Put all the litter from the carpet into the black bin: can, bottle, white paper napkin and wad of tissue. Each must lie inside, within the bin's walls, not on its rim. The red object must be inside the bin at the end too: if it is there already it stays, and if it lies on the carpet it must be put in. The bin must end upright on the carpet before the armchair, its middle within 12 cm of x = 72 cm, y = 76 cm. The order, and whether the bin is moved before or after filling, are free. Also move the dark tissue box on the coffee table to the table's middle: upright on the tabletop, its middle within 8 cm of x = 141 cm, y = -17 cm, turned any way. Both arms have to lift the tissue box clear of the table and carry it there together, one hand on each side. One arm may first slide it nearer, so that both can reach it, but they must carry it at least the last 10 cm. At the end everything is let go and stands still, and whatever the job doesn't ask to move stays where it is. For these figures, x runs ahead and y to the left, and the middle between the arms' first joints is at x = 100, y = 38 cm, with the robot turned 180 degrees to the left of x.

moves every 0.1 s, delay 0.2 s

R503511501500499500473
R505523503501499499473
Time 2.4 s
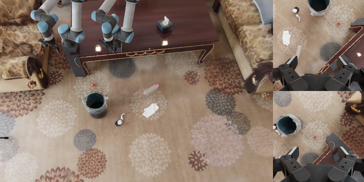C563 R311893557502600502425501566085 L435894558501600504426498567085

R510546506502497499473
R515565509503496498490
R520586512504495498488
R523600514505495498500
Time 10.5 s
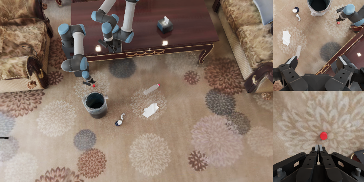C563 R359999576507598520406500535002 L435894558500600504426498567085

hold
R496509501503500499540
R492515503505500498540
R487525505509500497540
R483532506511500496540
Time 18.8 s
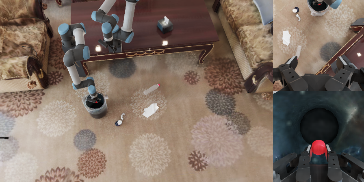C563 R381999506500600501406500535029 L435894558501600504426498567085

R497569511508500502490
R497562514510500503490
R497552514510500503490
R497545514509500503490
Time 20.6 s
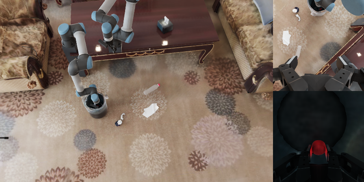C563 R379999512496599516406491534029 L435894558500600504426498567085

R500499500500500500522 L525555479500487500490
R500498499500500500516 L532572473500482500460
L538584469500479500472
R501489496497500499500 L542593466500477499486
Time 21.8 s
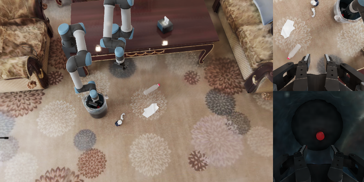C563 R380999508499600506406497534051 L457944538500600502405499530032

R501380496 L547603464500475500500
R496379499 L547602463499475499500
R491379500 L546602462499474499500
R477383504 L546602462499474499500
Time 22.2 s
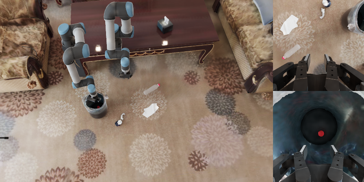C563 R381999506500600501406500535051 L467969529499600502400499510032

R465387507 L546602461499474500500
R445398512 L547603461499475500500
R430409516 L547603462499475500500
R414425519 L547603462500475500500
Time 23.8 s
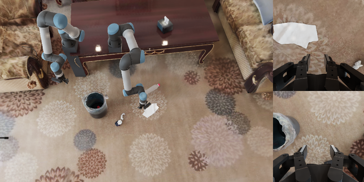C563 R306983525500600500406500535051 L511999489500600500428500431032

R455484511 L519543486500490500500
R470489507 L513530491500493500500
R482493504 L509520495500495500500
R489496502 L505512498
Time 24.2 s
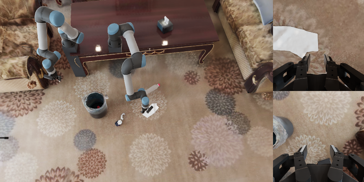C563 R292979529500600500406500535051 L516999484500600500435500424032

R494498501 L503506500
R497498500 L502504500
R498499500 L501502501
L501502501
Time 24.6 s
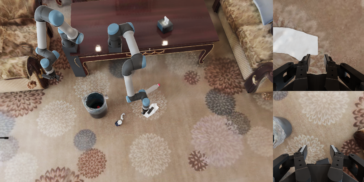C563 R288977530500600500406500535051 L518999483500600500438500421032

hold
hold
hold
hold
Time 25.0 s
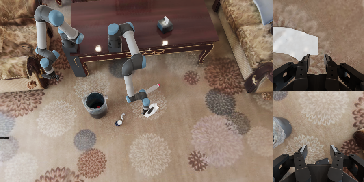C563 R287977530500600500406500535051 L519999483500600500439500421032

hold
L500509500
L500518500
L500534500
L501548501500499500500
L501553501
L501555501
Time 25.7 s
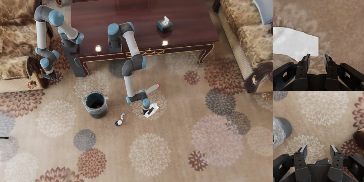C563 R287977530500600500406500535051 L519999483500600500439500421032

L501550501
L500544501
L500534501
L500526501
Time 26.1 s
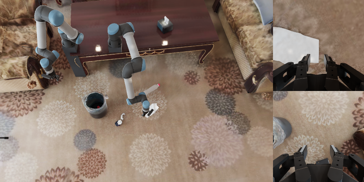C563 R287977530500600500406500535051 L519999483500600500439500420032

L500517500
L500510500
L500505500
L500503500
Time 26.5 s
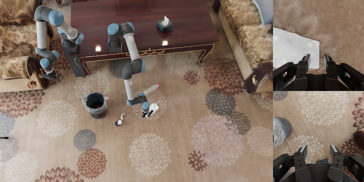C563 R287977530500600500406500535051 L519999483500600500440500420032

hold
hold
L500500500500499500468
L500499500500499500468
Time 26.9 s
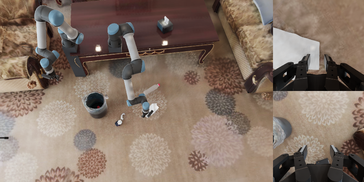C563 R287977530500600500406500535051 L519999483500600500440500420032

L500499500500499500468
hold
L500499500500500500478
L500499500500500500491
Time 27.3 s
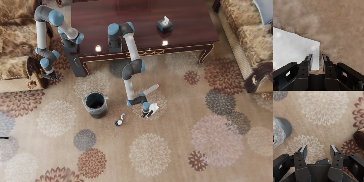C563 R287977530500600500406500535051 L519999483500600500440500420015

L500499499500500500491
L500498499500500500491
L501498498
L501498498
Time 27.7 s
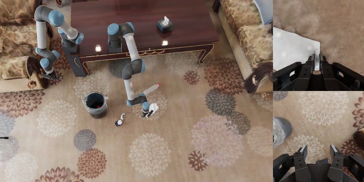C563 R287977530500600500406500535051 L519999484500600500440500420009

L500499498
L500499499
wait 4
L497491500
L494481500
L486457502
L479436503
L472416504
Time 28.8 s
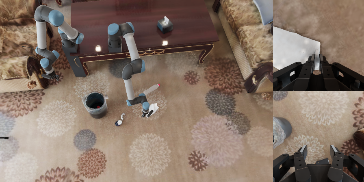C563 R287977530500600500406500535051 L519999483500600500440500420009

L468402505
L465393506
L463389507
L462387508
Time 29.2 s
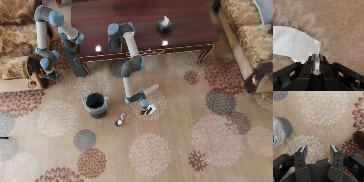C563 R287977530500600500406500535051 L513999484500600500440500420009

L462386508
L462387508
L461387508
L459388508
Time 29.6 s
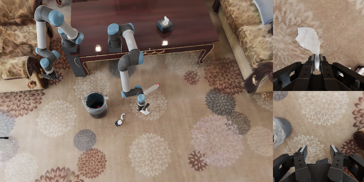C563 R287977530500600500406500535051 L505999485500600500440500420009

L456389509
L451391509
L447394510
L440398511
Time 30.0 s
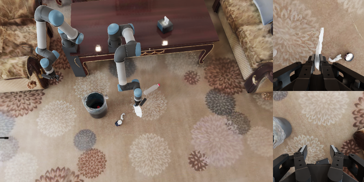C563 R287977530500600500406500535051 L495999486500600500440500420009

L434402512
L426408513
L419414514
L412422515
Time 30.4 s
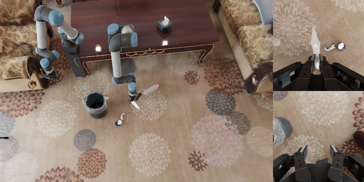C563 R287977530500600500406500535051 L482999488500600500440500420009

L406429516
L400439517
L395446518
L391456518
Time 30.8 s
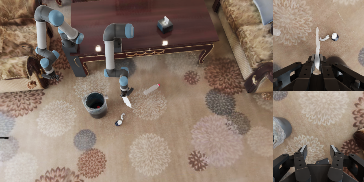C563 R287977530500600500406500535051 L461990491500600500440500420009

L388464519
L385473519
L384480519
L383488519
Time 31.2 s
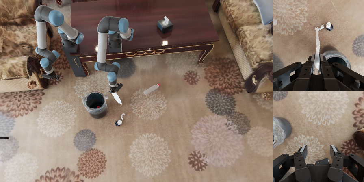C563 R287977530500600500406500535051 L436978495500600500440500420009

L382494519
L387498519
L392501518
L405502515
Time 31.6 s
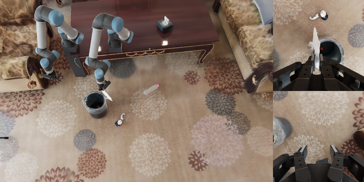C563 R287977530500600500406500535051 L408974500500600500440500420009

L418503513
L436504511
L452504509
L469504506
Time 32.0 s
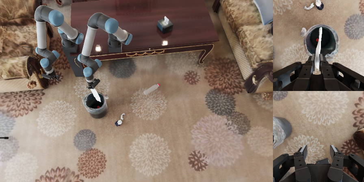C563 R287977530500600500406500535051 L384973504500600500440500420009

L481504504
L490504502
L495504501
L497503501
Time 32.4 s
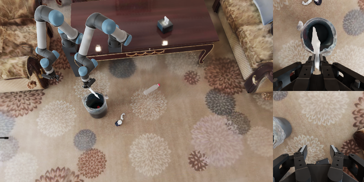C563 R287977530500600500406500535051 L376973506500600500440500420009

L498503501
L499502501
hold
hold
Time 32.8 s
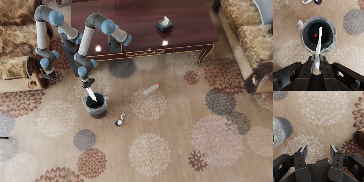C563 R287977530500600500406500535051 L374974506500600500440500420009

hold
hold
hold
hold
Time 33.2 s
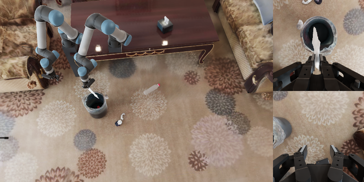C563 R287977530500600500406500535051 L374974506500600500440500420009

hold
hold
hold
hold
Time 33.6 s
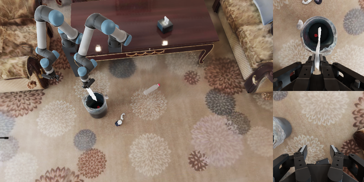C563 R287977530500600500406500535051 L374974506500600500440500420009

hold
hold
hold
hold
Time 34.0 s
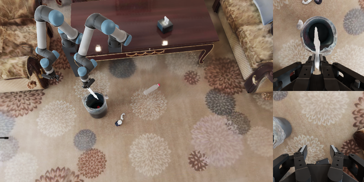C563 R287977530500600500406500535051 L374974506500600500440500420009

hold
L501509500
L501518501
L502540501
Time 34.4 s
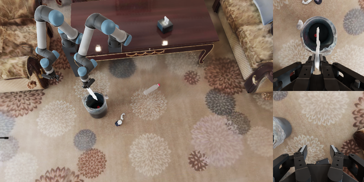C563 R287977530500600500406500535051 L374974506500600500440500420009

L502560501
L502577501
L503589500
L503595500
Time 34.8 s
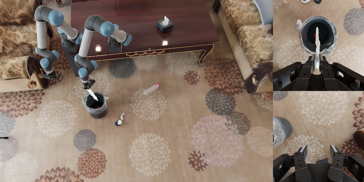C563 R287977530500600500406500535051 L374981506500600500440500420009

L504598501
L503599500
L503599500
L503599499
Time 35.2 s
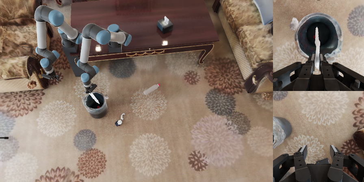C563 R287977530500600500406500535051 L375999506500600500440500420009

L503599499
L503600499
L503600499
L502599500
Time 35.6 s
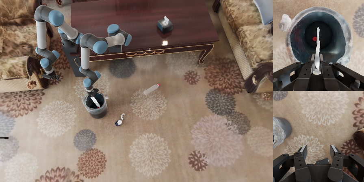C563 R287977530500600500406500535051 L376999505500600500440500420009

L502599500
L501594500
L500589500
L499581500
